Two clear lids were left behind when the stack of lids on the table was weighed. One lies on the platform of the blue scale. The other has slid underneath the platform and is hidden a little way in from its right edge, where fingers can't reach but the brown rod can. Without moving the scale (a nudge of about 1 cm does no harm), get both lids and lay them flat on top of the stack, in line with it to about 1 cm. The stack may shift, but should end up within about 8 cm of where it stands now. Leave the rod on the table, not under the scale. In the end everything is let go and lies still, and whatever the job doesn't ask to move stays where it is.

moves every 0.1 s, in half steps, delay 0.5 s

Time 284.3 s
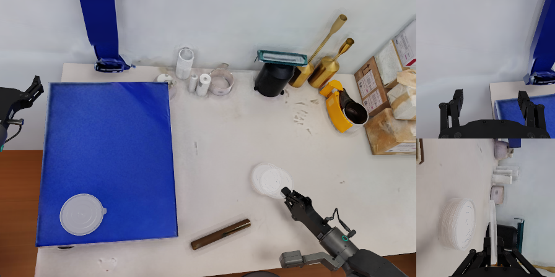C565 R588695304444527578485404522006e636604221 L431661346500529596600501499072e439684215

R500498504
R500498504
hold
hold
hold
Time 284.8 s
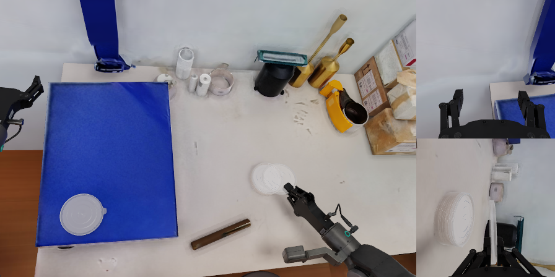C565 R589695307444527578485404522006e636605222 L431661346500529596600501499072e439684215

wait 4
R494514503
R489526509
R489532505
R494532501
R498528498
R500522496
R502514496
R500508496
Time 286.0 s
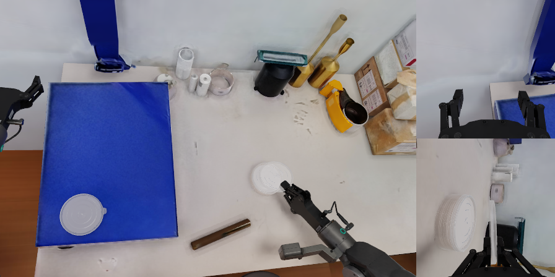C565 R587698309444526579485403521006e636608224 L431661346500529596600501499072e439684215

R500504498489502491518
R500504498476502483518
R498494502474500481513
R493490505474498481500
R496492504485500490500
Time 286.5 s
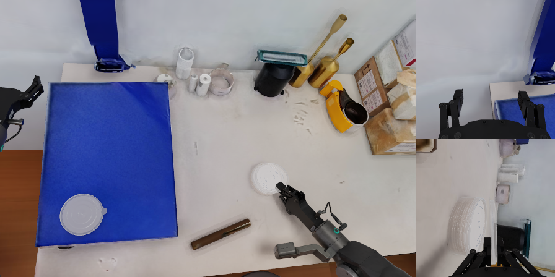C565 R587703309444529578483404523008e636609224 L431661346500529596600501499072e439684215

R496490504
R505500488
R514500479
R517502472
R517502470
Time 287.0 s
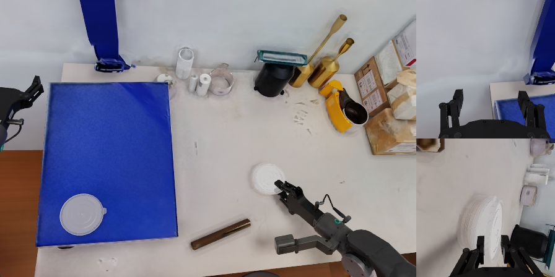C565 R587703309450550571471413541022e636603220 L431661346500529596600501499072e439684215

R524484458
R533466449
R524476466
R505494486
R497502494
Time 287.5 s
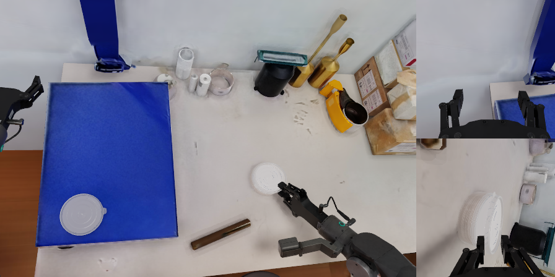C565 R589702306450549571472413540022e635600218 L431661346500529596600501499072e439684215

R499502494
R500502496
R500502496
R500502496
R500502496
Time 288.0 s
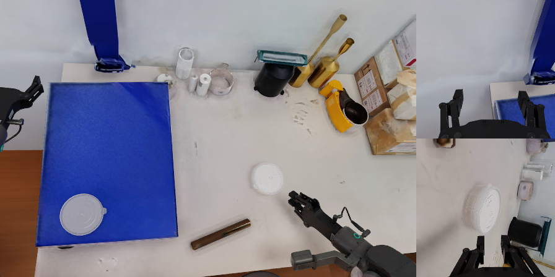C565 R594698300450550571472413541022e634594214 L431661346500529596600501499072e439684215

R500502496
R500502496
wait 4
R472492495500486498477
R445486492500474498477
R432478495500468498488
R430478495500468498500
R446480500500476498500
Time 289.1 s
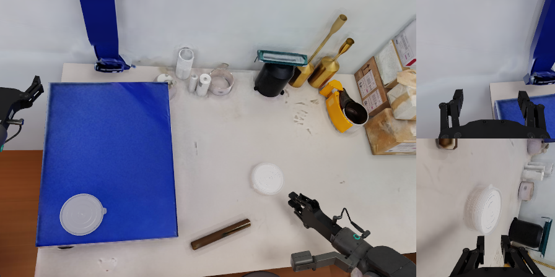C565 R594698299450550571472413541022e634594214 L431661346500529596600501499072e439684215

R444480500500476498500
R434478497500470498500
R444480498502474500500
R446480500502474498500
R436480495500470496500
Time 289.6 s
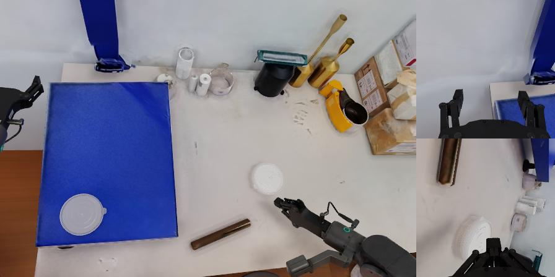C565 R579695296436552556460415534000e634595214 L431661346500529596600501499072e439684215

R444478500502476498500
R444480498500478498500
R434482495500474498500
R432478497502474500500
R434482497500476498500
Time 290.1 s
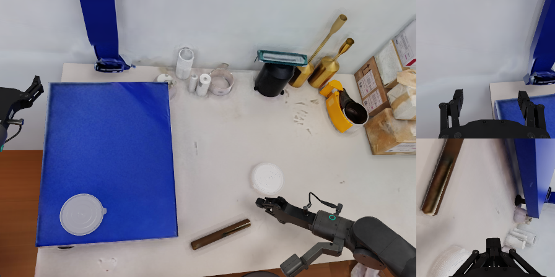C565 R564691294425555537451416524000e635598217 L431661346500529596600501499072e439684215

R430482497500476496500
R424480494502476498500
R450484497502484500500
R450488497502486498500
R438490496501484494500
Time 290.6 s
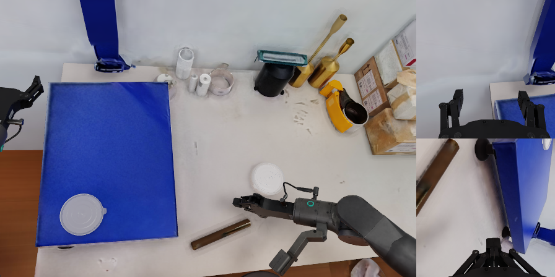C565 R549688292420557520444418514000e636605222 L431661346500529596600501499072e439684215

R422484492500482496500
R450486499502488498500
R450490499502490498500
R438494496502490496500
R422490492502488496500
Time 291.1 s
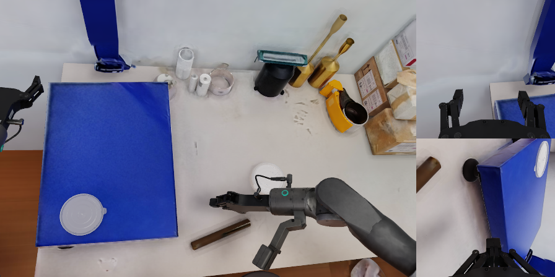C565 R534686290421560507440420505000e636615230 L431661346500529596600501499072e439684215

R448490495502490498500e480548534
R448492495502492498500e477550532
R438498496500494496500
R425494490500492496500
R450494495
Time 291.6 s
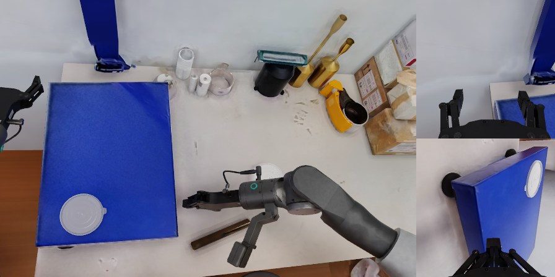C565 R519685288423564499436423499000e632626241 L431661346500529596600501499072e439684215

R452496495500496496500
R440500496501496494500
R425498490500492496500
R450498495500494496500
R450498495500496496500
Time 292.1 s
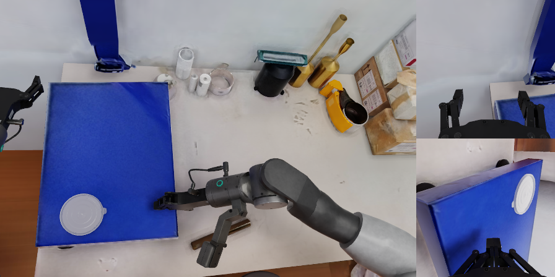C565 R504684286426567495434425494000e622638254 L431661346500529596600501499072e439684215

R438500496501496494500
R427498490501492494500e423536546
R452498495502496496500e447524527
R452496497500496498500
R440502496501494494500
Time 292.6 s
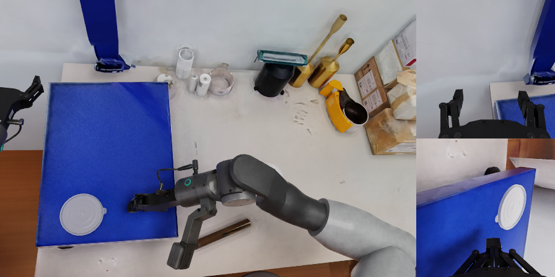C565 R491684284429570492431428492000e612645263 L431661346500529596600501499072e439684215

R434500493501494494500
R452500495501496494500
R462500498
R466500498502498496500
R470500497e469484523
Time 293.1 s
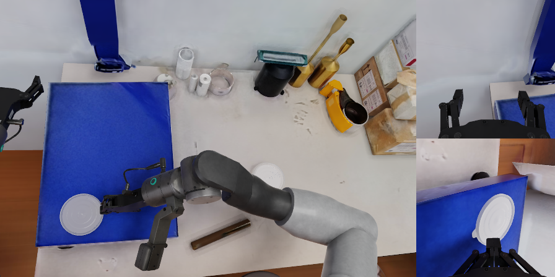C565 R475685282432573489428432488000e597650272 L431661346500529596600501499072e439684215

R474498499500498498500e476478522
R482500500
R484500500500498498500
R484498498
R486498501
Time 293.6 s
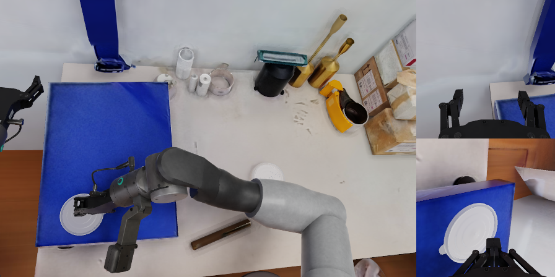C565 R465685281435575488426434486000e585650278 L431661346500529596600501499072e439684215

R486500501500498498500e487482513
R488500501e486478515
R494498501
hold
hold
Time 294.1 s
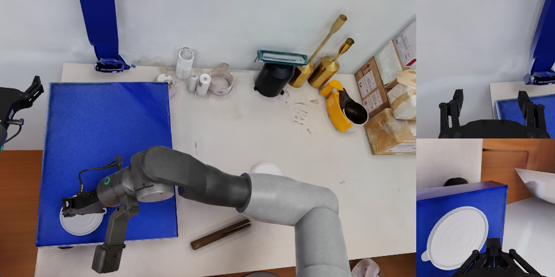C565 R461685280436576487426435485000e581648281 L431661346500529596600501499072e439684215

hold
R484508496
R469518491
R465524486
R469526487
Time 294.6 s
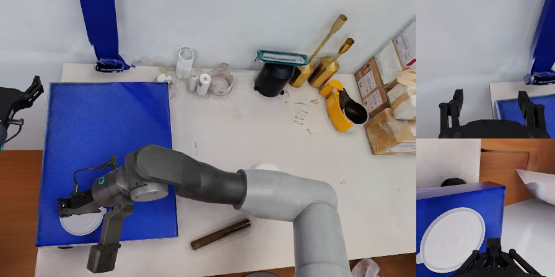C565 R459685280437576487425436484000e578646282 L431661346500529596600501499072e439684215

R483526492
R492524497
R520514504
R542506506
R555502510
R555498510
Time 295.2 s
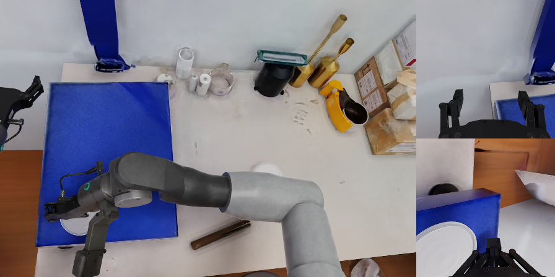C565 R453690278437576487425435484000e575648282 L431661346500529596600501499072e439684215

R557496510
R557496510
R557498510
R557498512
R557498512
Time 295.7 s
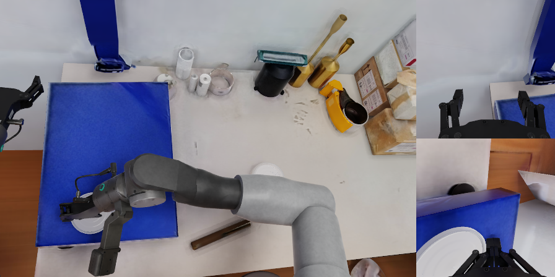C565 R462692279437577487425436484000e582648280 L431661346500529596600501499072e439684215

R557498512
R557498510
R557498510
R557498510
R557498512
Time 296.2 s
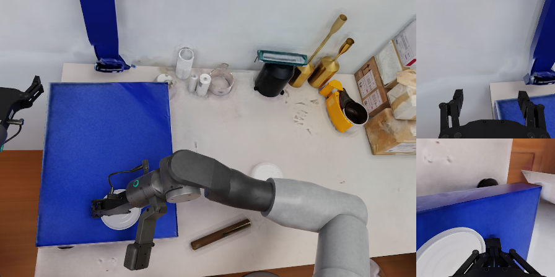C565 R477692282437577487425436484000e596645276 L431661346500529596600501499072e439684215

R557498512e542494466
R557498512e540494466
R543498509
R529498507
R524484504501506506500
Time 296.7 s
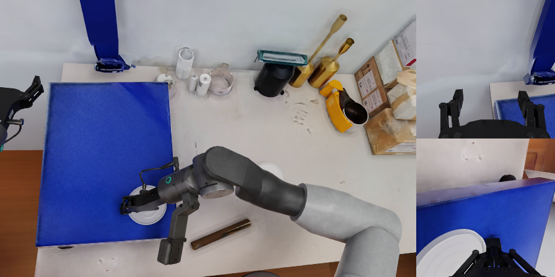C565 R492692285437577486425436484000e608641269 L431661346500529596600501499072e439684215

R523468506501514510500
R539476510502522516500
R553490514502528520500
R563502513500530520500
R561500510500528522500
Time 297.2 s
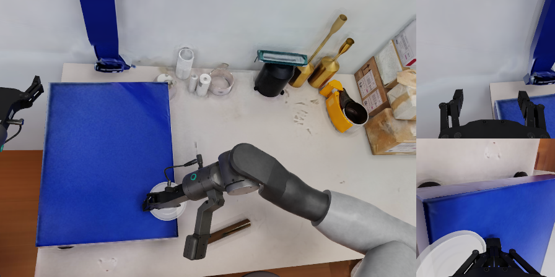C565 R502691286436575488426434486000e618638260 L431661346500529596600501499072e439684215

R563502511500530522500
R563504511500530520500
R560506504500528520536
R554508500498524520536
R539510494499516512527
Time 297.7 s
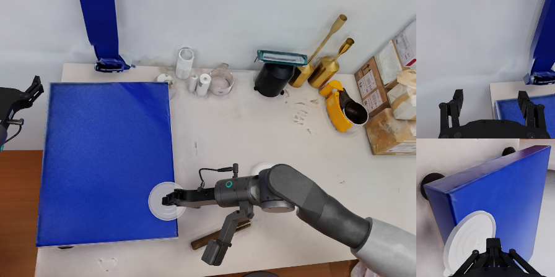C565 R514687290421561506439421501000e630629244 L431661346500529596600501499072e439684215

R524514486501506508508
R510514477501502510500
R510516477499502510500
R510514481501500508500
R510512485
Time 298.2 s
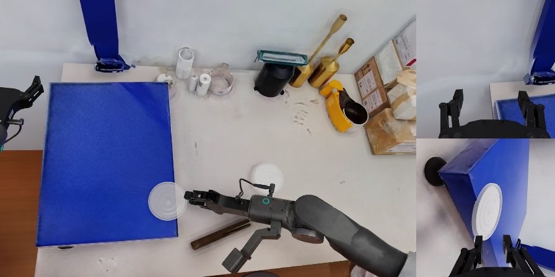C565 R527687293415546526456411512034e636616231 L431661346500529596600501499072e439684215

R507510487500502504500
R505508488501502506500
R507510487
R507510489500500504500
R505504492
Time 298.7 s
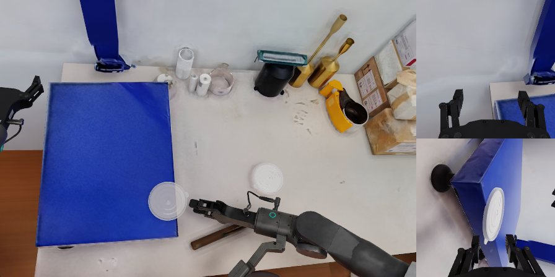C565 R529689288412538527463408510034e636614229 L431661346500529596600501499072e439684215

R504506496
R500502498
hold
hold
R485504507
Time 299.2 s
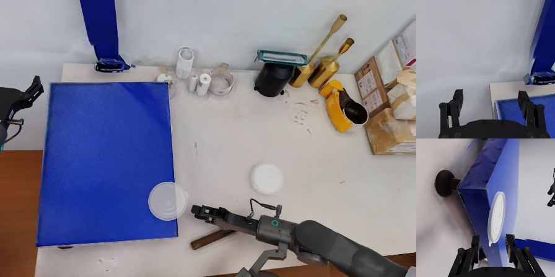C565 R530690285410534528467406510034e636614229 L431661346500529596600501499072e439684215

R469506513
R462498516
R468496515
R470496513
R471496511
R483488506502500500465
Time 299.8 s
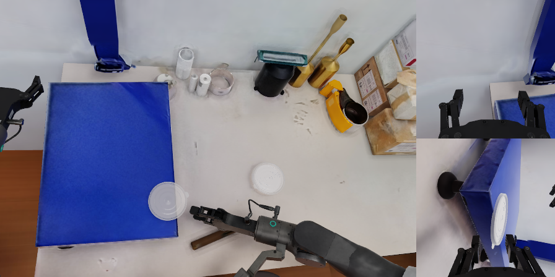C565 R527691286410535527467406511034e636616230 L431661346500529596600501499072e439684215

R494482503502500500465
R498480504502500500478
R500480504500500500493
R502488502500500500493
R502496502502500498494
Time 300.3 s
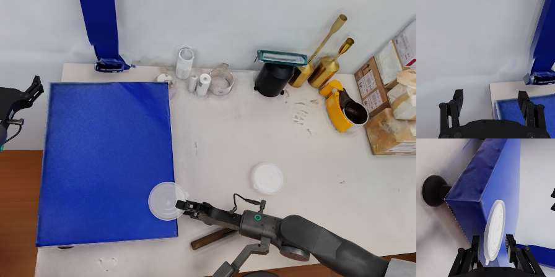C565 R520690288410534527467406510022e635621233 L431661346500529596600501499072e439684215

R504484500
R504468500
R504454500
R504450500
R502470502
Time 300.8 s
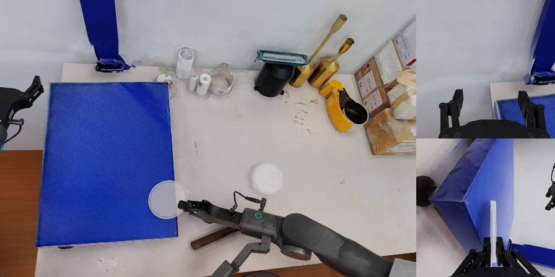C565 R520687288410534528467406510006e635618232 L431661346500529596600501499072e439684215

R500490502
hold
hold
R529498491500500502494
R558498484500502502494
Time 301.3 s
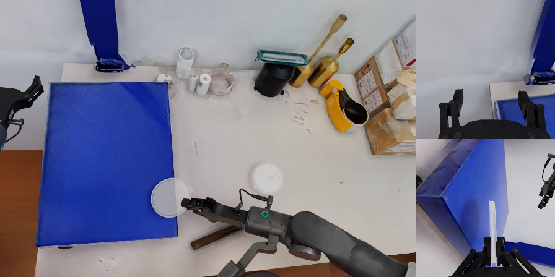C565 R521679288410534528467406510006e636613229 L431661346500529596600501499072e439684215

R552506487
R551508493500504500494
R563508494
R577514496500506500494
R551510497
R547516509
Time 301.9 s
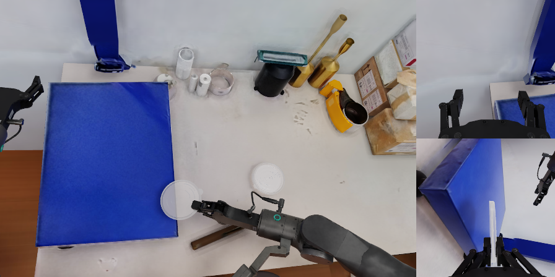C565 R529678286410533529468406510006e636607225 L431661346500529596600501499072e439684215

R556516522500502502494
R569522531500506502494
R544516521
R544516523
R553516528500502502494
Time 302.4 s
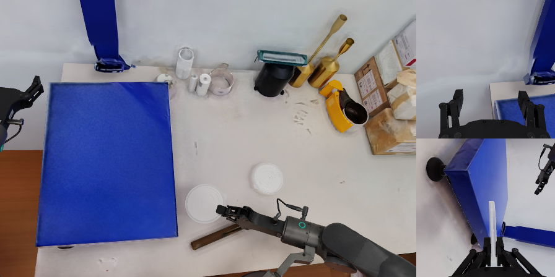C565 R542679286410531531470405510006e636600221 L431661346500529596600501499072e439684215

R564520539502506500494
R541514526
R542516524
R553516530502502502494
R564520539502506502494
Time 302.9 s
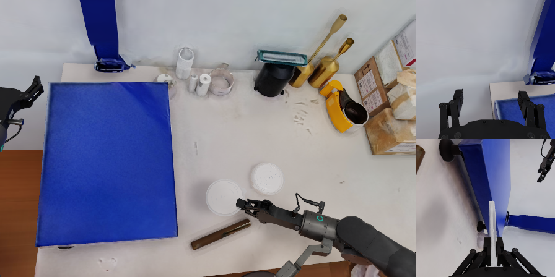C565 R556683292411530533472405511006e636602222 L431661346500529596600501499072e439684215

R541514526
R542514524
R551516529502502502494
R557518536
R543512527502504500494
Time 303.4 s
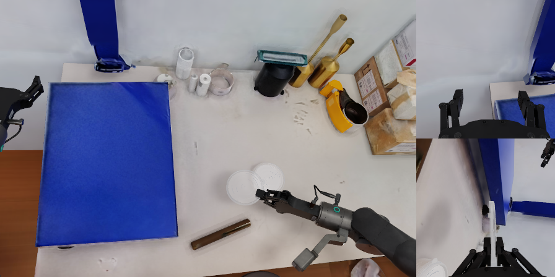C565 R569687300411528536474404511006e636607225 L431661346500529596600501499072e439684215

R536508524
R530508519
R526506519500502502494
R520504516
R517504514
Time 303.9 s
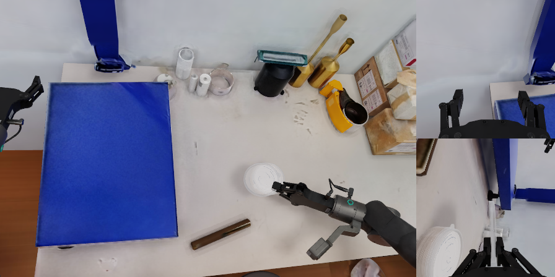C565 R580691306412527538475404511006e636612228 L431661346500529596600501499072e439684215

R513502511
R513500511
R511500509502502500494
R511500511
R511502509
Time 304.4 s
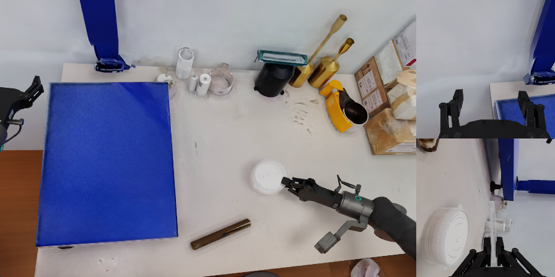C565 R587693309412527539476404511006e636616230 L431661346500529596600501499072e439684215

R506502505
R502498504
R500496502
R500496502
R500498504
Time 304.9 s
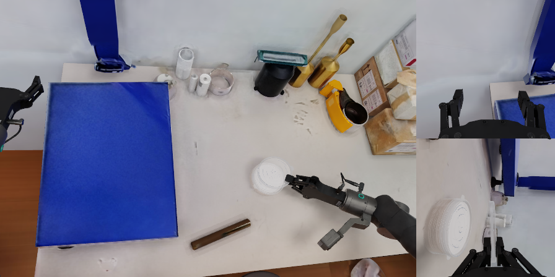C565 R589694311412527540476404511006e636618231 L431661346500529596600501499072e439684215

R500498504
R500496502
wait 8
R502514500
R502528498
R502536496
R503534494
R502528496
R500526496
R500516496
